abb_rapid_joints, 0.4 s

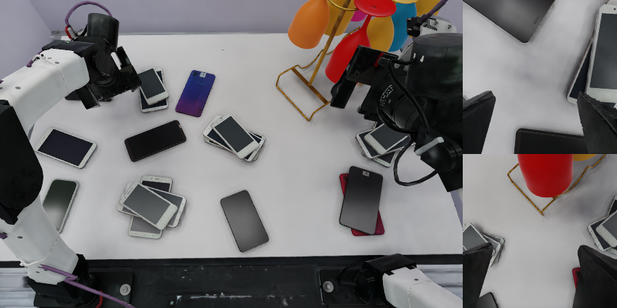R joints 13 62 66 -37 12 21, 316 -250 271, 85 -2 -53, -14 -97 -18, 90. L joints -6 114 87 -35 -22 -33, 457 291 84, 48 32 -82, 53 -85 -3, 90. Camera -5 -6 704, 42 -1 -91, -1 -100 1
T_ROB_R: MoveAbsJ [13.3,62.5,65.7,-36.9,12.1,21.0], vmax, fine, tool0;
T_ROB_R: g_MoveTo 89.9;
T_ROB_L: MoveAbsJ [-6.3,114.0,87.1,-35.2,-22.4,-33.2], vmax, fine, tool0;
T_ROB_L: g_MoveTo 89.6;

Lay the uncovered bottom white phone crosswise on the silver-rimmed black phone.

T_ROB_L: MoveAbsJ [-0.8,103.2,74.9,-34.2,-30.5,-43.5], vmax, fine, tool0;
T_ROB_L: g_MoveTo 90.2;
